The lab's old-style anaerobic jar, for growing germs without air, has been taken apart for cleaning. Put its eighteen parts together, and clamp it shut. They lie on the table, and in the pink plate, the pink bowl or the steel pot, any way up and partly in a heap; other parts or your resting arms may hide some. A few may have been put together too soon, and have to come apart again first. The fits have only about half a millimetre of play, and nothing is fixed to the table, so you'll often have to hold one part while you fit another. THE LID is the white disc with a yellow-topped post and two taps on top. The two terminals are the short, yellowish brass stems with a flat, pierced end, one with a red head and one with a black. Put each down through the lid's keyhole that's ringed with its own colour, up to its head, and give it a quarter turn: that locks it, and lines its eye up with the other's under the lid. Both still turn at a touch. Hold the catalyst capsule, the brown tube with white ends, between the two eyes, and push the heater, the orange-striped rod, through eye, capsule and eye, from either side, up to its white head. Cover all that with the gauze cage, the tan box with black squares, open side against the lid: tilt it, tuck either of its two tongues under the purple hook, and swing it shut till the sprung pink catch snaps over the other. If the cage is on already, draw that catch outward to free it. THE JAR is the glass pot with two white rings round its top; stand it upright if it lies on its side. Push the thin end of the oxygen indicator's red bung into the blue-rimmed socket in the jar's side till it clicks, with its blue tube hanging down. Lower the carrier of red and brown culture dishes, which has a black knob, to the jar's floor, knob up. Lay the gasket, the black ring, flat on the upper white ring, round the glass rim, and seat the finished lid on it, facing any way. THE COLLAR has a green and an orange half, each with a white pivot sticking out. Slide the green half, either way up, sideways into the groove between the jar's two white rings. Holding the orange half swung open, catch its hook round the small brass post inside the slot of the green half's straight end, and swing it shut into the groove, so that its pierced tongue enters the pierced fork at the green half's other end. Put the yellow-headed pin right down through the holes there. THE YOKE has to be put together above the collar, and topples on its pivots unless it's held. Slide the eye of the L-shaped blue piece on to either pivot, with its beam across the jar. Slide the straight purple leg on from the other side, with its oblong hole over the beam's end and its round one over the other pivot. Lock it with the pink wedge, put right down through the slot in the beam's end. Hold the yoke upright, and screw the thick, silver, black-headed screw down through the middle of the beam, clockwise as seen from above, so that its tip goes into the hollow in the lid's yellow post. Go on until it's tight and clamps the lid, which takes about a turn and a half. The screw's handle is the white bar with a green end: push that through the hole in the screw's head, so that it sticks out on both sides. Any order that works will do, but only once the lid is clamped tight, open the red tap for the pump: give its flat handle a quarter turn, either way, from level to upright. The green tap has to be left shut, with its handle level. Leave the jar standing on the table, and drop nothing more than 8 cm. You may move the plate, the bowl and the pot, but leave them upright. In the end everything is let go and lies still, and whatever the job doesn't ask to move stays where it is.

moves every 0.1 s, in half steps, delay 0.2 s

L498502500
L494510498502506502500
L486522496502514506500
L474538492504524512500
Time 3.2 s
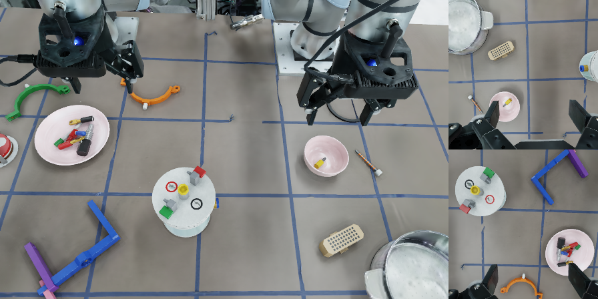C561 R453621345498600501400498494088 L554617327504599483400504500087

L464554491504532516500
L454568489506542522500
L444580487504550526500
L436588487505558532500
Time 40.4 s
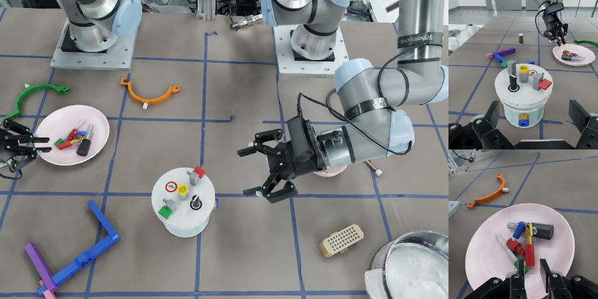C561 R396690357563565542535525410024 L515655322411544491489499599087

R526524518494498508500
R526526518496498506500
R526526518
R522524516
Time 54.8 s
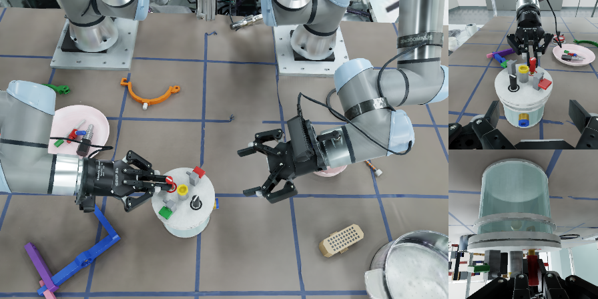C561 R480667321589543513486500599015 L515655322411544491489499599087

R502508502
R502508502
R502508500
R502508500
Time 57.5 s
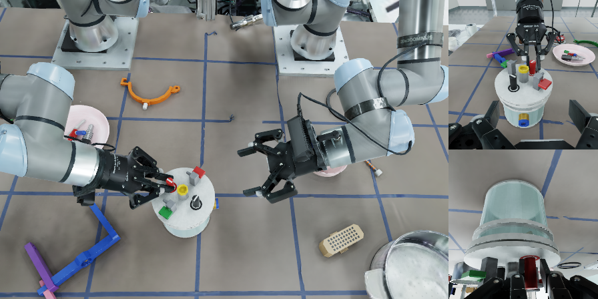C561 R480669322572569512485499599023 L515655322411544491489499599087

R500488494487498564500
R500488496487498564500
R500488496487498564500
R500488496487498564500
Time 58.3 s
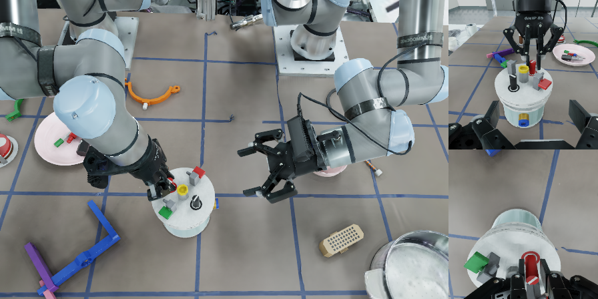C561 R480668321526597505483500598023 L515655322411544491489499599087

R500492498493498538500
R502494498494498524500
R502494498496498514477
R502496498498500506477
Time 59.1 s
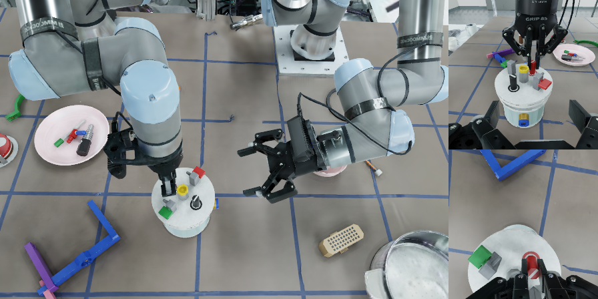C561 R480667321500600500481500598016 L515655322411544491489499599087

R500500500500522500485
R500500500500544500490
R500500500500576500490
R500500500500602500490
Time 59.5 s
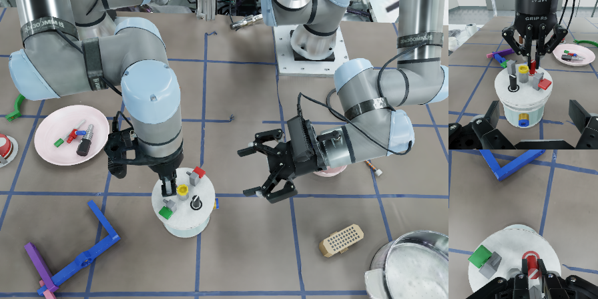C561 R480667321500600500484500599016 L515655322411544491489499599087

R500500500500620500490
R500500500500632500490
R500500500500638500490
R500500500500642500490
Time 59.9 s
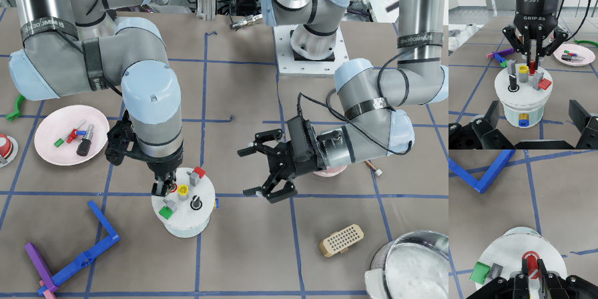C561 R480667321500600500521500598016 L515655322411544491489499599087

R500500500500642500490
R498500500500642500490
R498500500500630500490
R498500500500616500490
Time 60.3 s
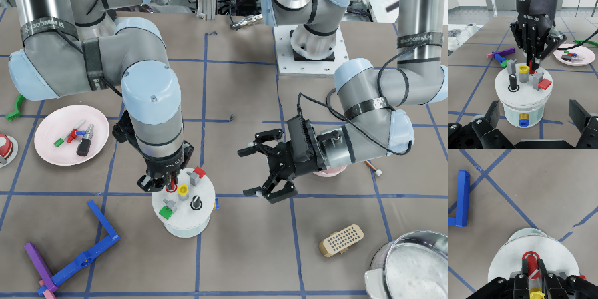C561 R480667321500600500572500570016 L515655322411544491489499599087

R498500500500584500490
R498500500500554500490
R498500500500530500490
R498500498500516500490
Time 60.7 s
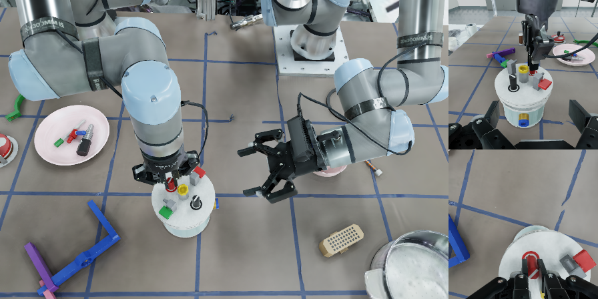C561 R480667321500600501596500528016 L515655322411544491489499599087

R498500498498508500490
hold
hold
hold
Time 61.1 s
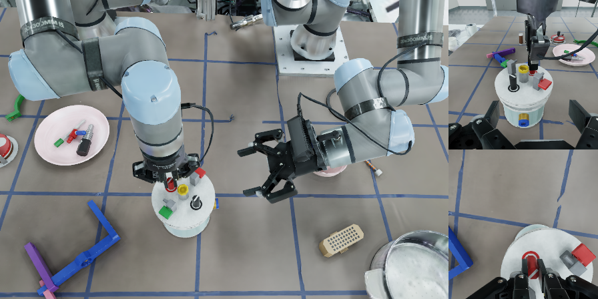C561 R480667321500600500598500519016 L515655322411544491489499599087

hold
hold
hold
hold
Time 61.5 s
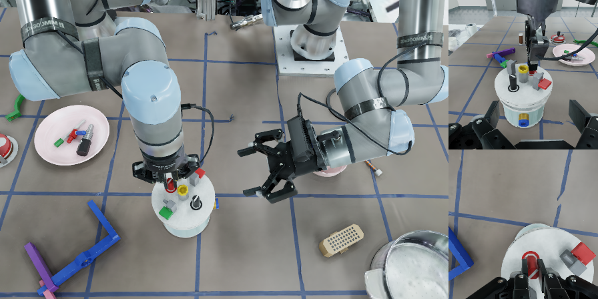C561 R480667321500600500598500518016 L515655322411544491489499599087

hold
R500500500502498500514
R500500502502500500508
R500500502502500500508
R502500500500500500508
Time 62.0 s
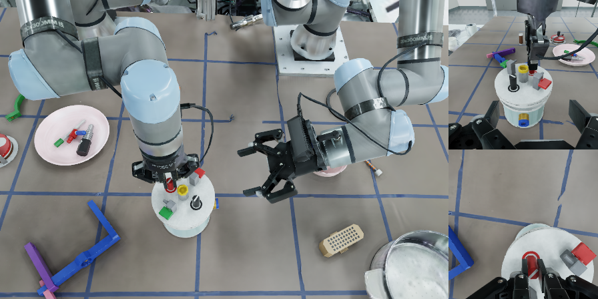C561 R480667321500600500598500519016 L515655322411544491489499599087

R502502500500500500508
hold
R502490500
R502478500
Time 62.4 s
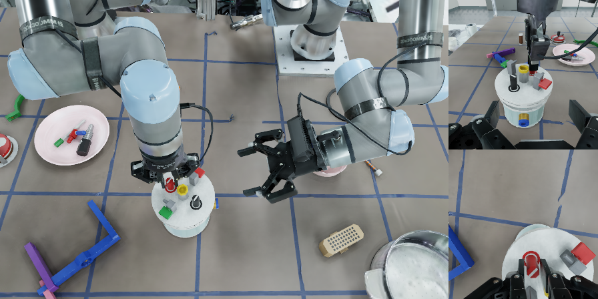C561 R479667321500600500598500519024 L515655322411544491489499599087

R502476500
R502466500
R502460500
R500464500
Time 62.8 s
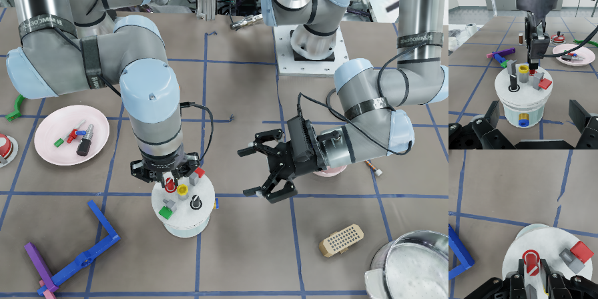C561 R479665321500600500598500519024 L515655322411544491489499599087

R500472502
R500482502
R500488502
R500494500
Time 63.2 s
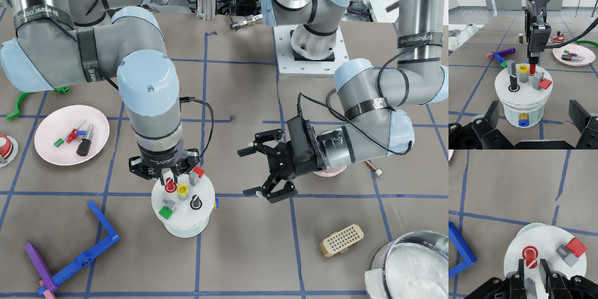C561 R479662321500600500598500519024 L515655322411544491489499599087

R500496500
R502496500
hold
hold
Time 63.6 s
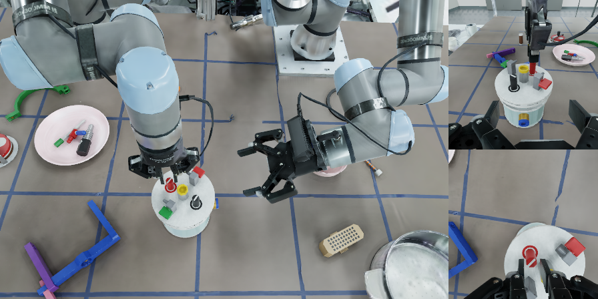C561 R479661321500600500598500519024 L515655322411544491489499599087

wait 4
R500502500500496500500
R502502498500486500500
R508500494500472500500
R514500490500456500500
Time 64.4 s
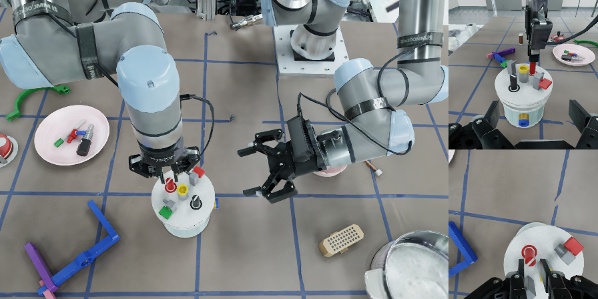C561 R480660321500600500598500519024 L515655322411544491489499599087

R520502486500440500500
R524502484502426500500
R526502482502418500500
R528502482502412500500
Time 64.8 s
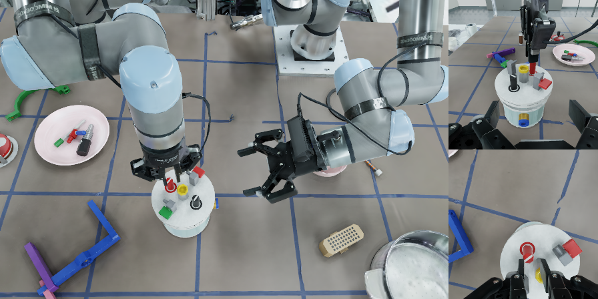C561 R481660320500600500594500535024 L515655322411544491489499599087

R528502482502414500500
R526502484500420500500
R522504486500432500500
R516504490500448500500
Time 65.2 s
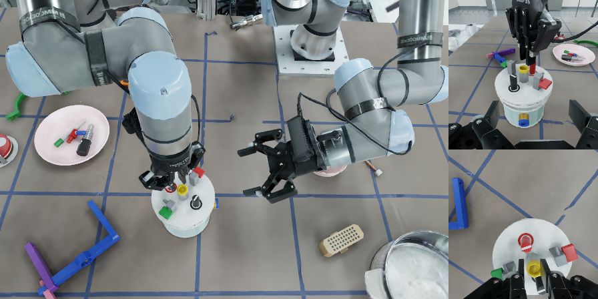C561 R484660318500600500576500565024 L515655322411544491489499599087

R510504494500466502500
R506504496500480502500
R504504498500490502500
hold
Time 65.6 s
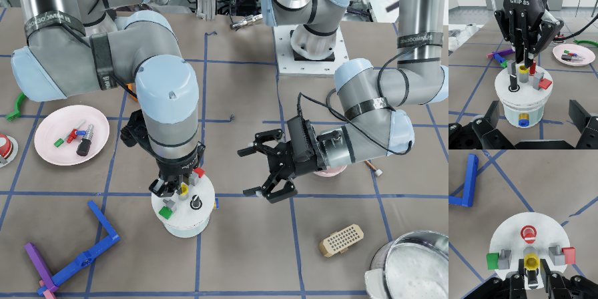C561 R487660316500600500559500581024 L515655322411544491489499599087

hold
hold
hold
hold
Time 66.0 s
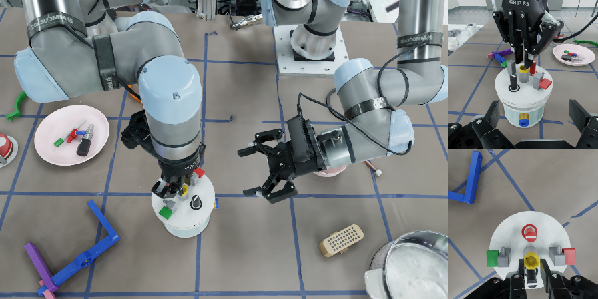C561 R487660316499600500556501583024 L515655322411544491489499599087

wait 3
R498510500500500498508
R498520500500500498508
R498532500500500500508
R498542500502500500508
R498540500502500500505
